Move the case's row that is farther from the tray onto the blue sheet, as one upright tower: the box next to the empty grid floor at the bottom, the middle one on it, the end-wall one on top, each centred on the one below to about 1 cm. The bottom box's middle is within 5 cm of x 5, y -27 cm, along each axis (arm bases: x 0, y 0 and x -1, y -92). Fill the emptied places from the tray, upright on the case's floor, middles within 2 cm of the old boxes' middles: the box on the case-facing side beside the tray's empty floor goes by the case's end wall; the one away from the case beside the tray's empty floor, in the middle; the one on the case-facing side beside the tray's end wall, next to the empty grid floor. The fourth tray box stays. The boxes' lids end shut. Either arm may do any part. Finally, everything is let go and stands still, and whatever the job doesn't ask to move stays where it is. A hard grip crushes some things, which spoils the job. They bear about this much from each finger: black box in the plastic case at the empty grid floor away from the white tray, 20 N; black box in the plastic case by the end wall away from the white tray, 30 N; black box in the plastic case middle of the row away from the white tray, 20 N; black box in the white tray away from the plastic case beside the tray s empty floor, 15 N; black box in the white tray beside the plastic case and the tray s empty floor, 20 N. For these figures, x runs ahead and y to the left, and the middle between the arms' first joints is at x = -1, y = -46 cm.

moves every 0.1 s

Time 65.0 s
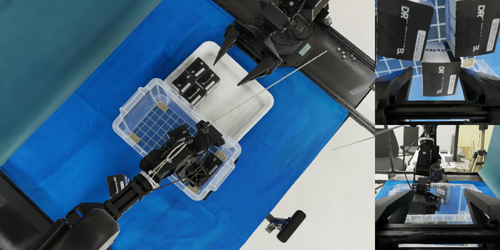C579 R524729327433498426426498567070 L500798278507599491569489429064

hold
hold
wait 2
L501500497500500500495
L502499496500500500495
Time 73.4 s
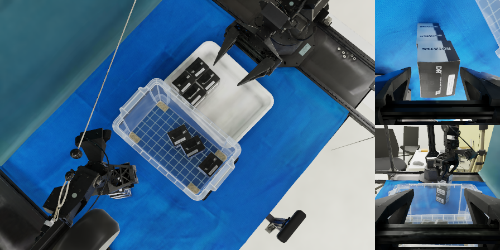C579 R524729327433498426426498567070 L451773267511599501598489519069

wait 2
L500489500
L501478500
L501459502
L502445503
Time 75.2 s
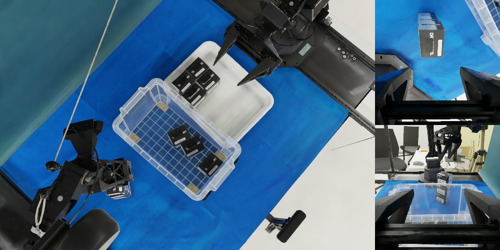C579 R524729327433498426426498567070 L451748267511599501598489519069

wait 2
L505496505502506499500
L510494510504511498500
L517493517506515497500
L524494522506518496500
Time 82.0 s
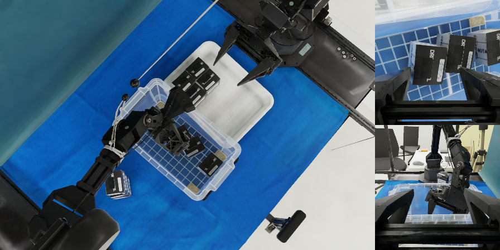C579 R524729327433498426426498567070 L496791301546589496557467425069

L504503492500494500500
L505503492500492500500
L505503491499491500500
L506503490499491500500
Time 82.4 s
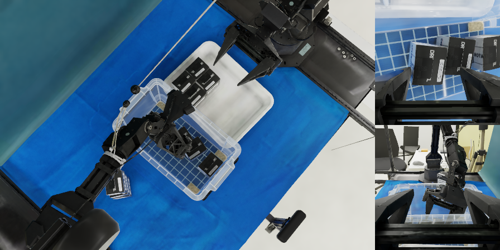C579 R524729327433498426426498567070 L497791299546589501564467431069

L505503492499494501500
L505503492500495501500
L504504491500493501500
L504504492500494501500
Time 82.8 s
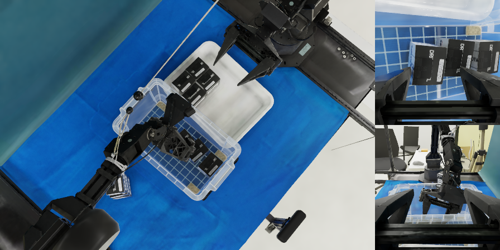C579 R524729327433498426426498567070 L498790298546589504570467436069

L502503494500497501500
L501504496
L500504497
L499504498
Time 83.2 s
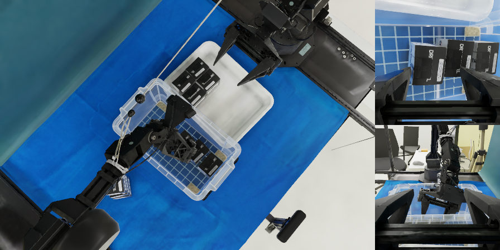C579 R524729327433498426426498567070 L498790297546589506571467438069

L500505497
L500503497
L500503499
L500502499
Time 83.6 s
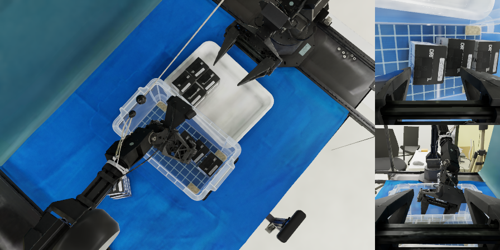C579 R524729327433498426426498567070 L498791296545589506572468438069

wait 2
L497498502
L495493504
R500502500503500497500 L494479505
R500504500505500495500 L496464506
R500502500505500496500 L497463509
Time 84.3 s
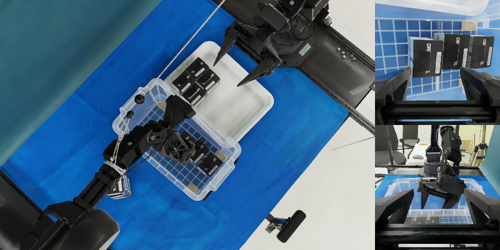C579 R524731327433503426426497567070 L497787295544590503572467438069

R500501500506500494500 L498460508
R500502500508500492500 L498458506503499501500
R500502500509500491500 L498452506504499502500
R500503499509500490500 L500451504505500502500
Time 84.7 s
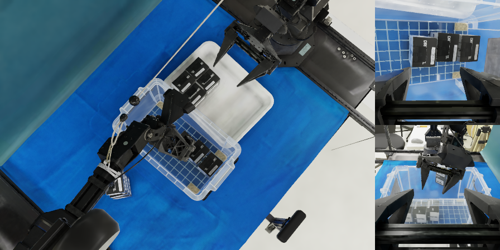C579 R524734327434519427426498567070 L496773296542591505573470439069

R500504499509501490500 L501451502505501502500
R500505499510500490500 L502451501505501502500
R501505499511500490500 L500452496505501503500
R501505498510500490500 L498453492505500503500
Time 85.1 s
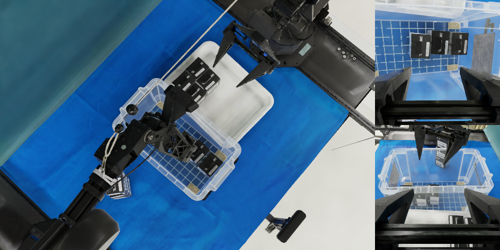C579 R524737327437536432426498567070 L496759294538592508574475437069

R500505498510500491500 L497455489505500503500
R499507498510500490500 L495465481507500502500
R499507498510500490500 L491472473508500501500
R498507499510500491500 L489478469508500501500
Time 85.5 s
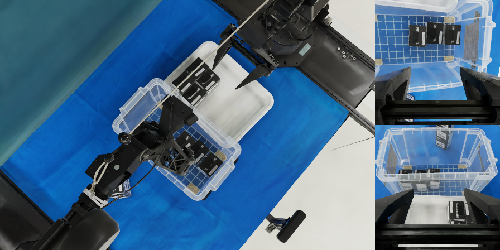C579 R524740327442552438426498567070 L494747286536592515574482436069

R494510501511501492500 L489488466507500501500
R491513502512502493500 L488494464507500501500
R488515503512503493500 L487497465507500501500
R487516503512503493500 L487497465507500501500
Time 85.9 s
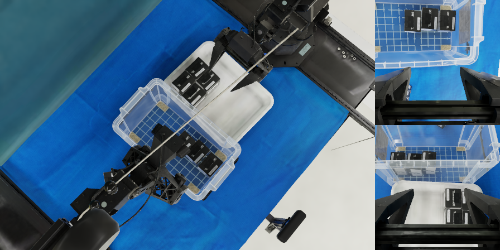C579 R521747327447567448427495568070 L489744272536591523575487435069

R486516504511504493500 L487499464506500502500
R487516504511503494500 L488499465506500502500
R488515503511503494500 L488500465506500503500
R488515503511503494500 L488500465506500503500
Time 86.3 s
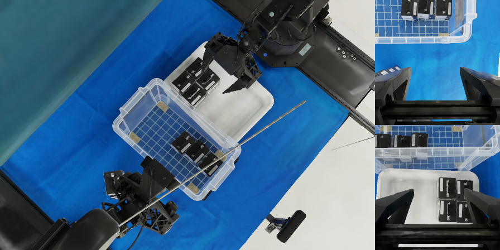C579 R517753328451577459428491569070 L485742260535589529575492434069

R488515503511503494500 L488501465506500503500
R486522503511504494500 L488501467505500503500
R484528503510503494500 L489501468506500503500
R488520502507502497500 L492503480504500504500
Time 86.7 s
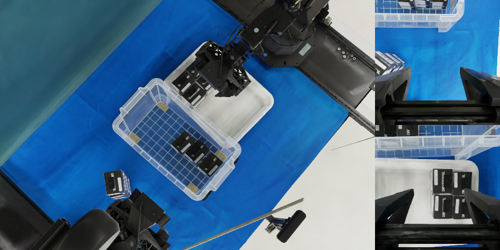C579 R512764329458587474430487570070 L480740245535587535575497434069

R489522501503501499500 L497504492503501504500
R490525499 L499505503501499504500
R491529501 L500505505501499503500
R494526503 L501505505
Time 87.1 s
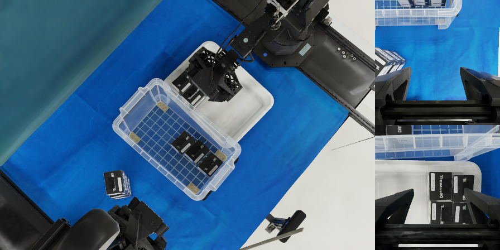C579 R509772329458588475430486570070 L479740243534587536575499433069

R497516503 L501505505
R499513502 L502505505
R498512502 L502504503
R498512502 L501502503
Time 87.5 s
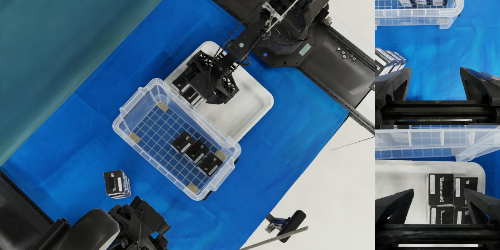C579 R507778329458587475430486570070 L479741244533587537575500434069

R499511503 L501500502
R499509503
R499508503
R499508503
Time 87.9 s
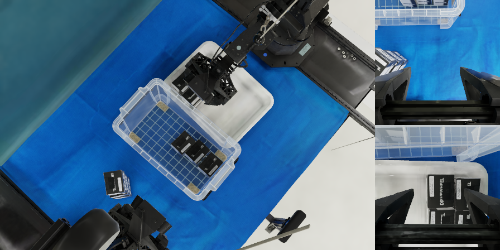C579 R506782329458587475430486570070 L479741244532587537575501434069

R500508502
R500505502
R501503503
R501501503
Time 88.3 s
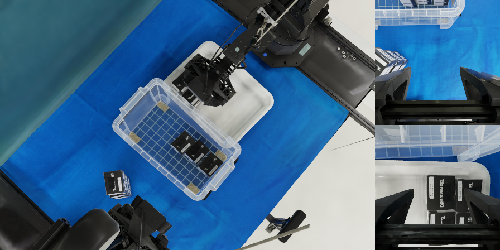C579 R506784329458587475429486569070 L479742244532587537575501434069

R502500503
R502500503
R501499502
R501498502
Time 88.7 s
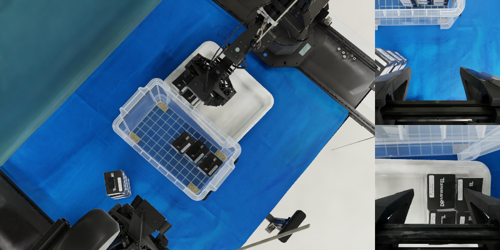C579 R506784329458588476430486570070 L479741244532587537575501434069

R500497501
hold
hold
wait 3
R500503500
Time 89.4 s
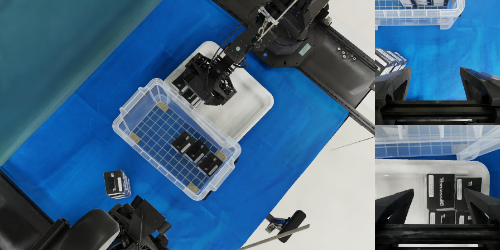C579 R506784329458587476430486570070 L480741244532587537575500434069

R500506499
R500508497
R501511497
R501511497
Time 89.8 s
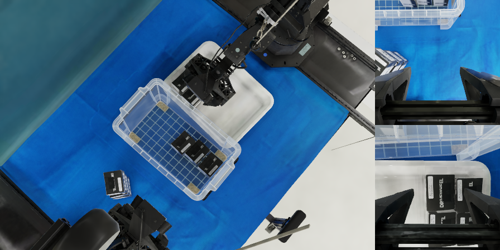C579 R506785329457587476431486571070 L480741244532587537575500434069

R501512496500498500500
R502512496
R502510496
R503510497
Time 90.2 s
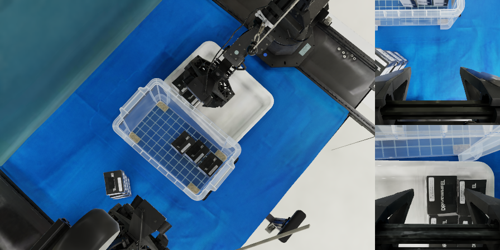C579 R505788329457587475431486571070 L480741244532587537575500434069

R502511498
R503511497
R503512497
R503509498
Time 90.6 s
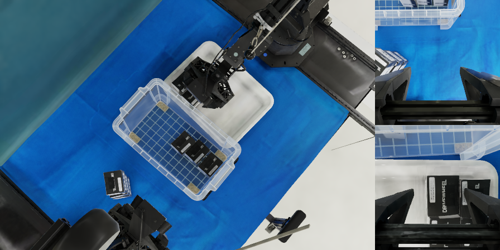C579 R505790329457587475431486571070 L480741244532587537575500434069

R503508497
R503509498
R503510497
R503510497
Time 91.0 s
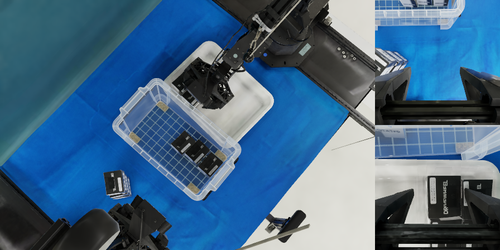C579 R505792329456586475431486571070 L480741244532587537575500434069

R503511498
R500500500500500500500
R500500500
hold
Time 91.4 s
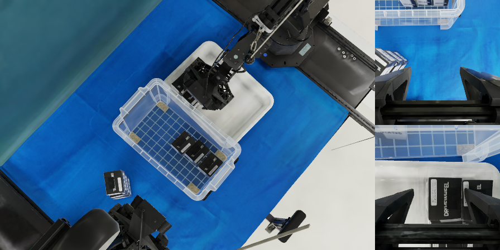C579 R505792328456586474430485570070 L480741244532587537575501434069

hold
R503503497
R505504494
R510504489
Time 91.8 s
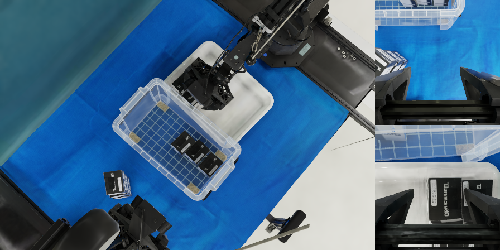C579 R505792328455586474432486572070 L480741244532587537575501434069

R515505485
R513505489501497500500
R513505489501497499500
R513504490
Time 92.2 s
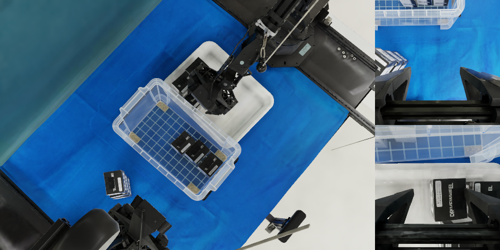C579 R508792324455585474432486572071 L480741244532587537575501434069

R513504489
R512504489
R512505489501497499500
R512504489
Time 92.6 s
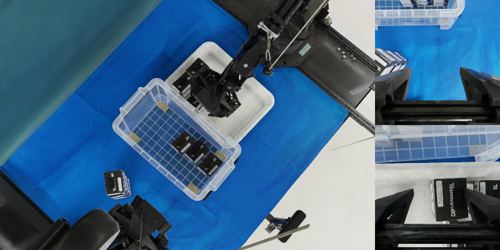C579 R510792323455585474432485572071 L480741244532587537575501434069

R512504489
R513504488
R511504491
R509504492
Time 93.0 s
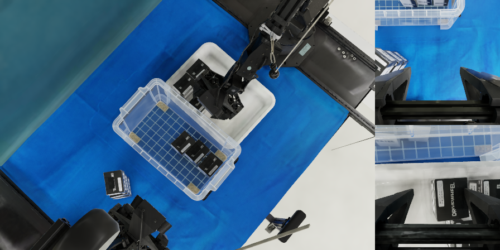C579 R512792321455585474432485571071 L480741244532587537575501434069

R507504494
R507504494
R507504494
R507504494
R507504494
R506504494
R506501494
R507498494
R506495494
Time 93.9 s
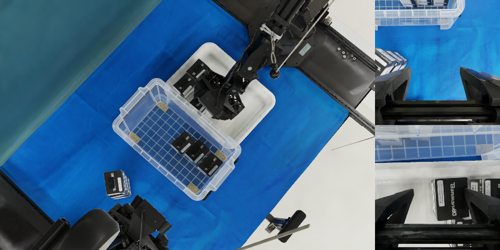C579 R513792321456586475431485571071 L480741244532587537575501434069

R504493495
R500491497
R498491497
R497492499497499499500
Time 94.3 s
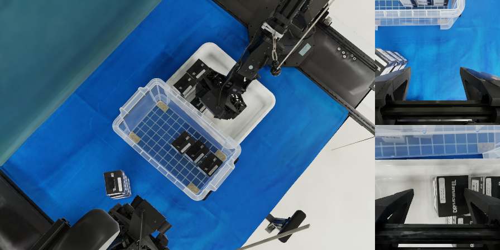C579 R514791321457587474430486570071 L480741244532587537575501434069

R496493501495498498500
R494492503494499497500
R496495504495500496500
R498496505495500495500
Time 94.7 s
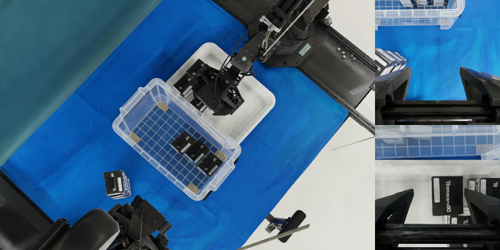C579 R512789322461587469428492569071 L480741244532587537575501434069

R499496505494499495500
R499497506494499495500
R499498505495500496500
R500501502496501497495
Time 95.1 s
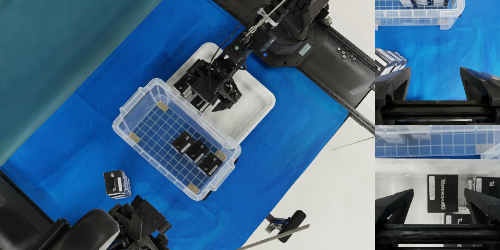C579 R512788324466587464427500568070 L480741244532587537575501434069

R501505500498500498495
R500508500
R501511500
R500510500
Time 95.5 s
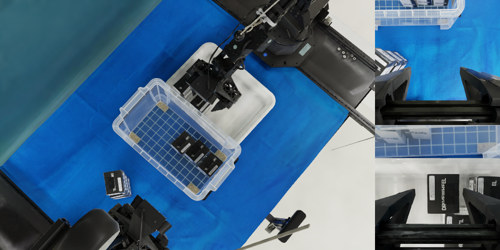C579 R512789324467586462427502568066 L480741244532587537575501434069

R500511500
R500511501
R501512501
R501512501
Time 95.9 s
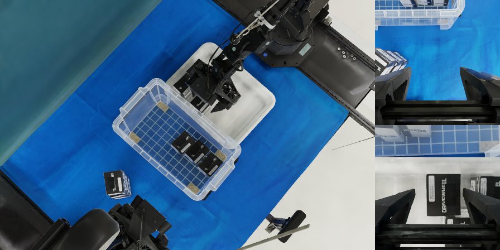C579 R511792324467586462427502568066 L480741244532587537575501434069

R500510500
R500511500
R500510499
R500510500
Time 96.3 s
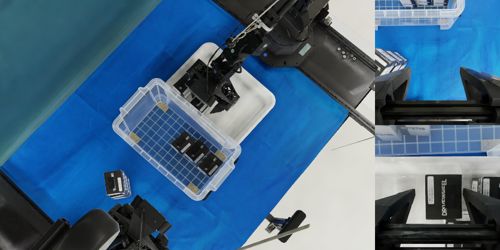C579 R511795324467586462427502568066 L480741244532587537575501434069

R501507500
R502506500
R501504500
R501504501
R501503500
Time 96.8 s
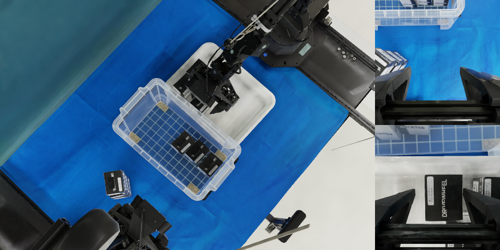C579 R511796324467586462427502568066 L480741244532587537575501434069

R501504501
R501502500
hold
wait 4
R500500500500500501495
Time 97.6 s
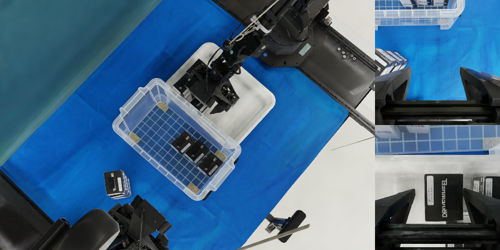C579 R511796324467587463427501568066 L480741244532587537575501434069

R500500500500500501495
R501500500500500500490
R500499499500500500490
R501500499500500500490
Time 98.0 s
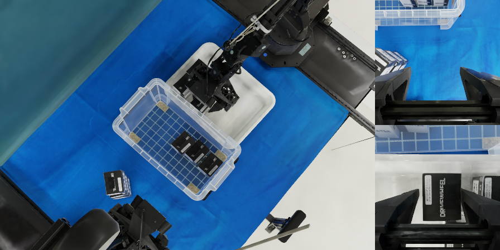C579 R511797324467587463427501568054 L480741244532587537575501434069

R501500499500500500490
R501500499500500500491
R501500499500500500494
R500500500500500500495
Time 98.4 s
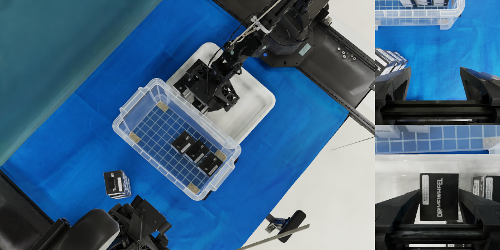C579 R511797324467587463427501568048 L480741244532587537575501434069

R500500500500500500495
R498491499500500500505
R497485500
R495470498
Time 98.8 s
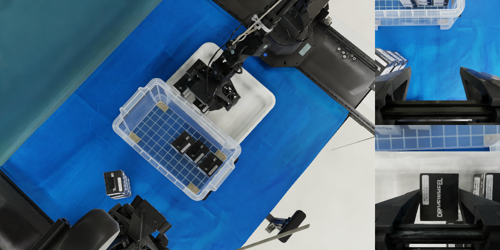C579 R512795325469588464427502568048 L480741244532587537575501434069

R494458497
R495443498498500502500
R496434498
R497428497498501503500
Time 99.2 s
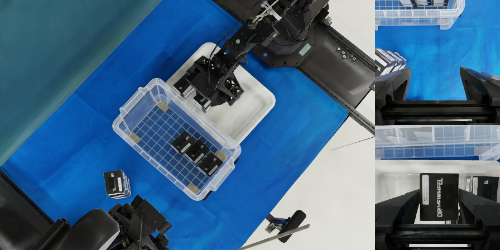C579 R513777324469588463426502568048 L480741244532587537575501434069

R499427496
R501427492
R501427489
R495435475499499502500
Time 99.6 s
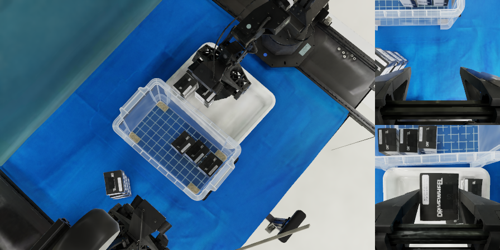C579 R513754321468587463427502568048 L480741244532587537575501434069

R490443463
R486464457500498501500
R485481457
R483490459
